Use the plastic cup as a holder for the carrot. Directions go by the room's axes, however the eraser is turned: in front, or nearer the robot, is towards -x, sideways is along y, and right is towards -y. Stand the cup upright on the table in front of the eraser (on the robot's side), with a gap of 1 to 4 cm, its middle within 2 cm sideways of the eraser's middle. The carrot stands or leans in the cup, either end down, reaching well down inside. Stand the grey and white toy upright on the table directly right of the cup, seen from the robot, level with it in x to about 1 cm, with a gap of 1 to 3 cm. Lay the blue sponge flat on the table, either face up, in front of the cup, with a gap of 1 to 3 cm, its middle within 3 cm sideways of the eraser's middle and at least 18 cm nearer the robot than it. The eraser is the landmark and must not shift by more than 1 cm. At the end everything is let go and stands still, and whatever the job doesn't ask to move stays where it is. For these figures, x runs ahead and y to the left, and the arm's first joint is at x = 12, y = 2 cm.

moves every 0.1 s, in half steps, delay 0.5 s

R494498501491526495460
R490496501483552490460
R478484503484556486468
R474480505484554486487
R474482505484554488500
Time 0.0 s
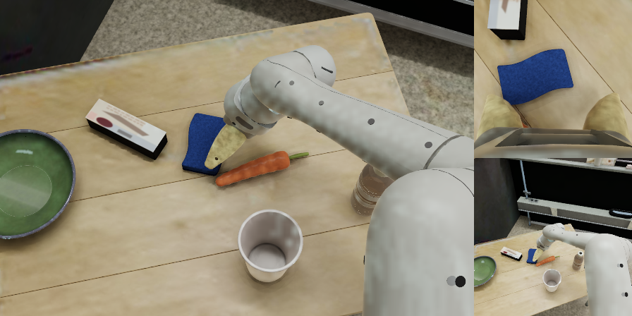C565 R493759386463592516456498410150e554645303

R476484503484554488500
R478486503482554486500
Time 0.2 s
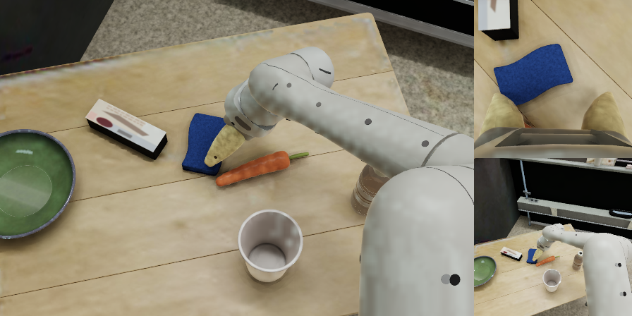C565 R494761386467593516443494418127e552644303

R478486503482556486500
R474486505482556488500
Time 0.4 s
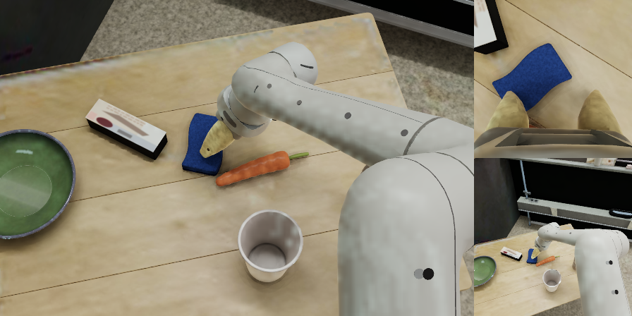C565 R493760386475596515425491434107e546639305

R472486503482556488500
R470488504489538491500
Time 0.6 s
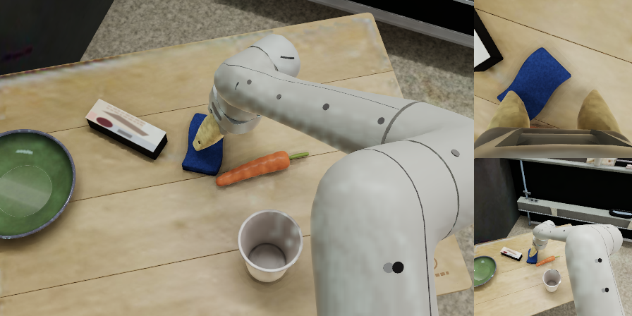C565 R492759386482598514413491452105e539636306

R466496500493518495500
R482504498496508497500
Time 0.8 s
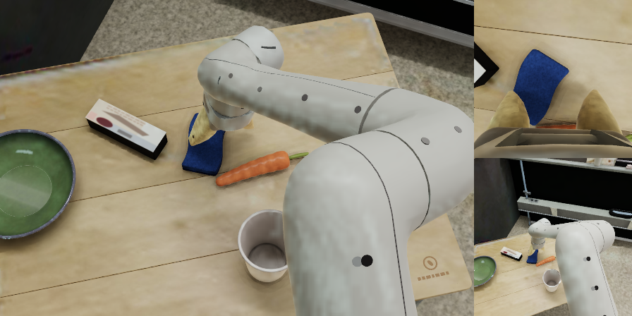C565 R491759386490599509404493473105e533634308

R492506499
R500508496
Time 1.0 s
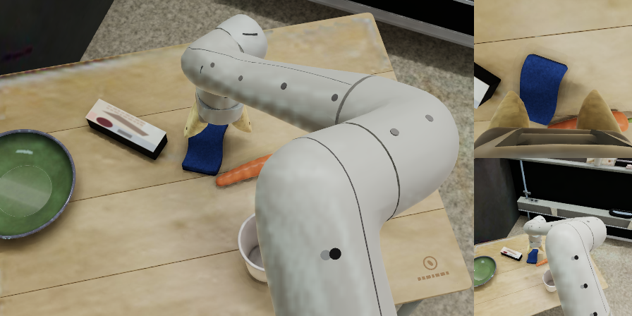C565 R490757386496600504400496495105e526634310

R501508496
R501508496
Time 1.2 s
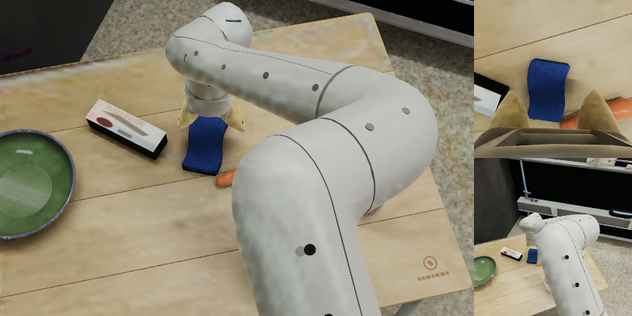C565 R487755387498600501400498507105e522634311

R500506498
R500504498
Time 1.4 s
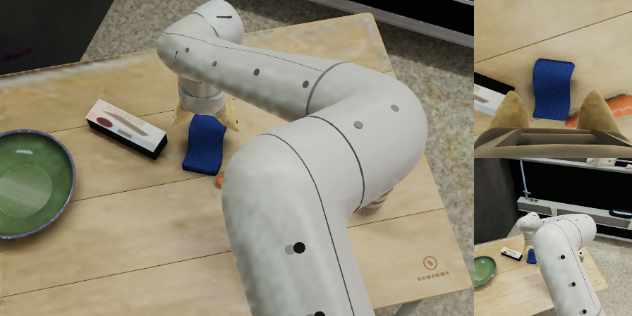C565 R485754387499600501400499509105e520634312

hold
hold
hold
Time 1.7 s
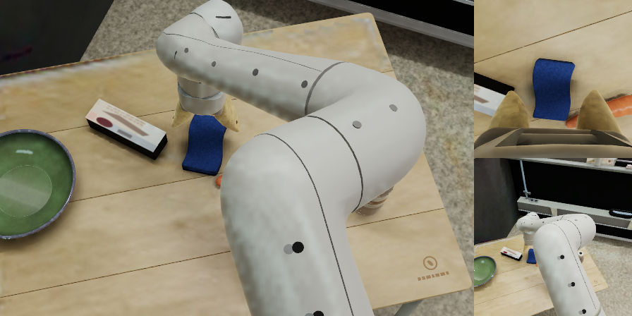C565 R485755387499600501400499509105e520634312

R500524500
R500546500
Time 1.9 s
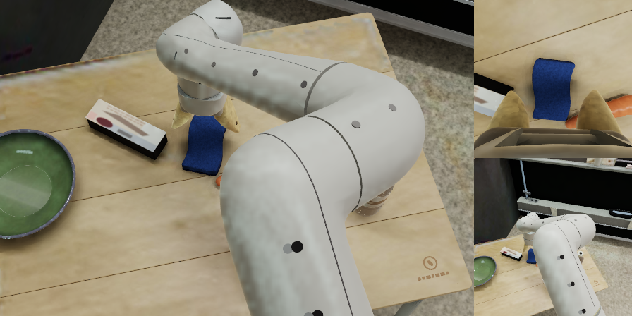C565 R485755387500600500400500509105e520634312

R500554500500502500500
R500550500
R500530500500500500460
R500512500500500500460
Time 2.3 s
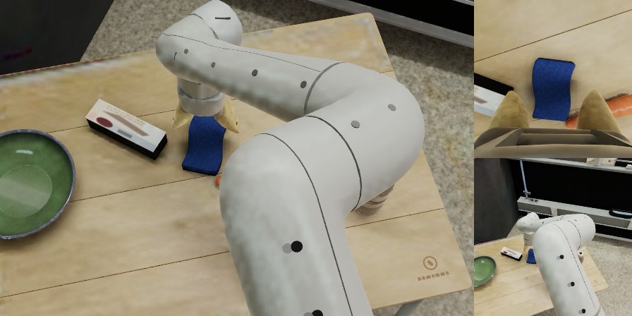C565 R485756387499600500400499509105e520635312

R498500502500500500460
R498498502500500500460
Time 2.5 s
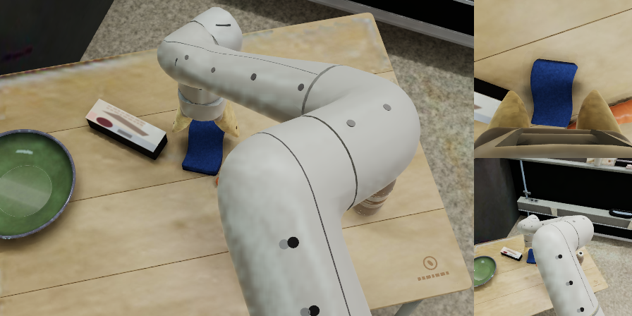C565 R485761387499600500400499510105e519637314

R500498502500500500460
R500500502500500500460
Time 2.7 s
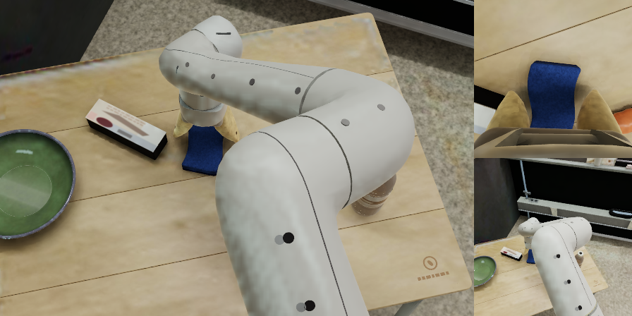C565 R485765386499600500401499511099e518639315

R500500502500500500460
R500500500500500500460
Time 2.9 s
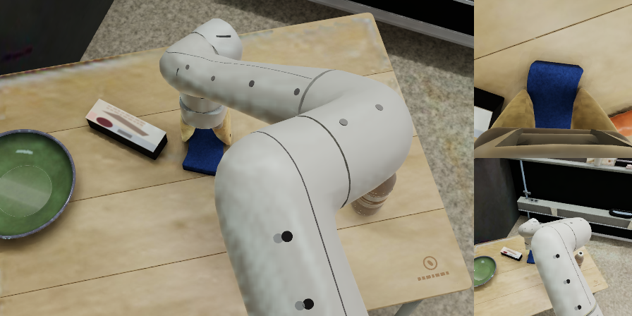C565 R485766386499600500401499511070e518640315

hold
hold
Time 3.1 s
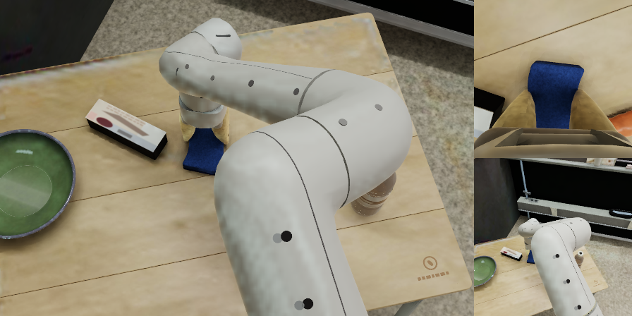C565 R485766386499600500401499511065e518640315

hold
hold
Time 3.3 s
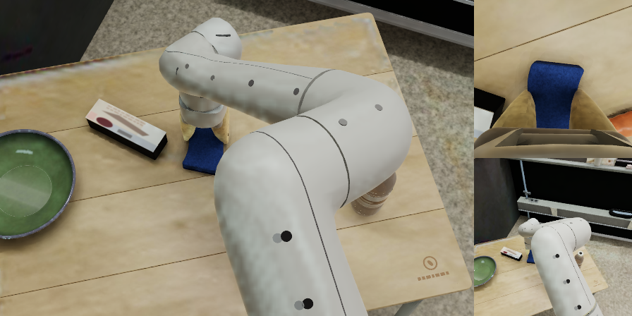C565 R485766387499600500401499511065e518640315

R498480502
R499460504
R492442513502494500490
R487432524504486501490
R469430508504476501490
R454428490502468502490
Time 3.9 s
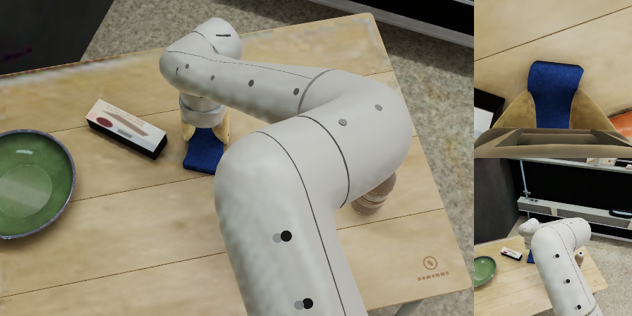C565 R485766386500600499401500511065e518640315

R430440454502450502490
R419456429502436502490
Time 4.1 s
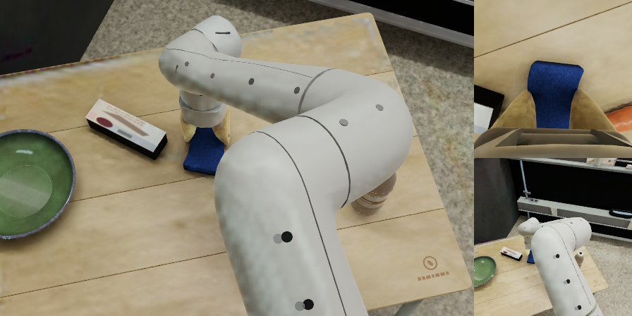C565 R485763386500600498400500510065e518639315

R417474420502428504490
R424482423504428503490
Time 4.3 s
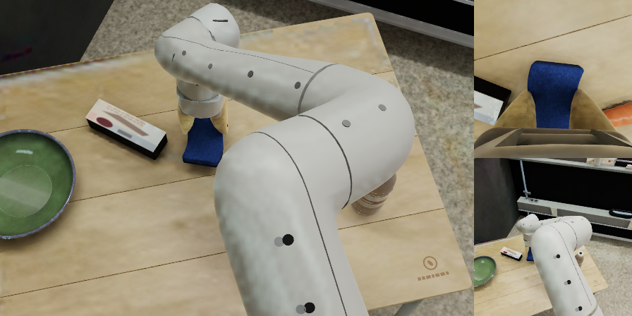C565 R484758387500600499400500503065e518637314

R432490422502430502490
R432492424502430502490
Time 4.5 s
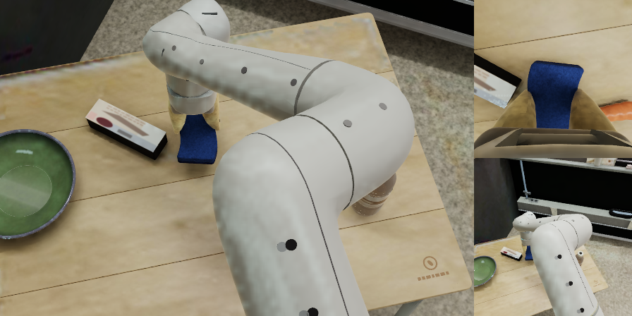C565 R479753384500600498401500489064e518634312

R430494422502430502490
R427496418502428502490
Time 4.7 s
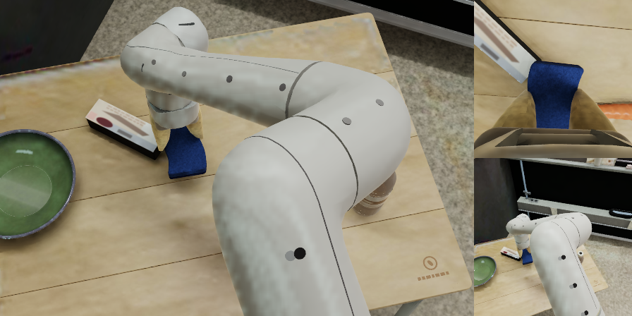C565 R472751376501600498406500465064e517630310

R423500415502430502490
R420506411502432502490
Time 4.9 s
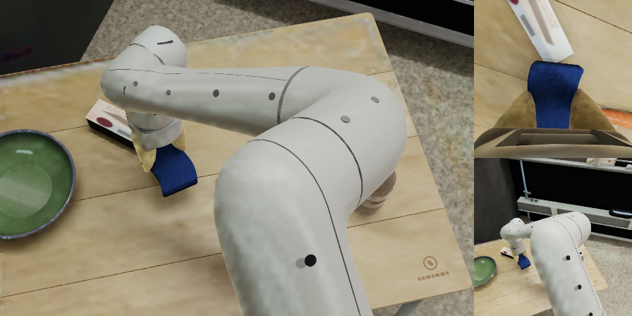C565 R465752368500600498419499442064e517628308

R430514420502446502490
R439520431502458502490
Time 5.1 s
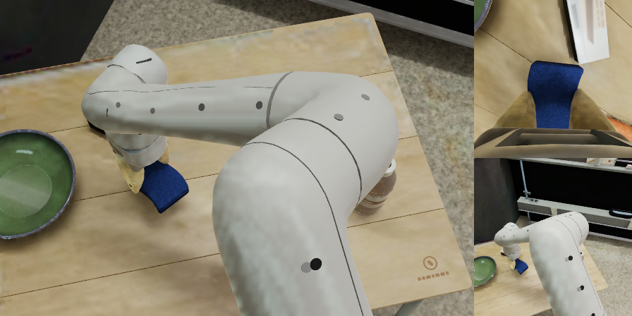C565 R459752359501600498436499423064e515626307

R463524460502474502490
R478530483500488502490
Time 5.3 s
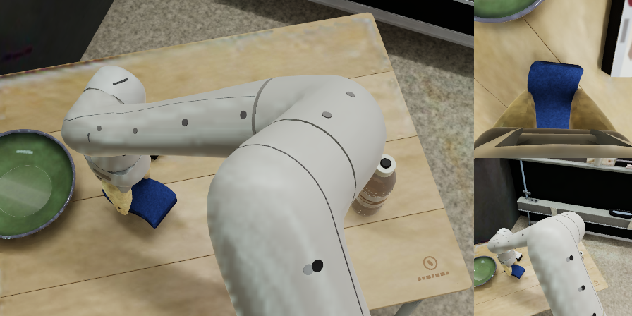C565 R452753351501600498458499409064e513625307

R493522495
R500512496
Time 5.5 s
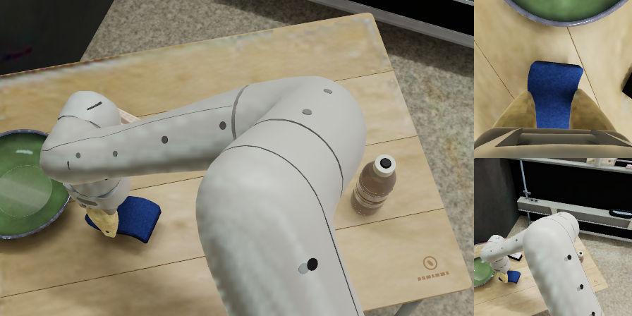C565 R445755342501600499480499402064e510625307

hold
hold
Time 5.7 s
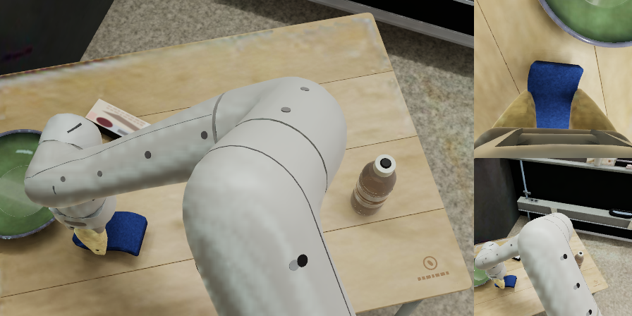C565 R440758336500600499492500400064e507626307

R500514500
R502528500
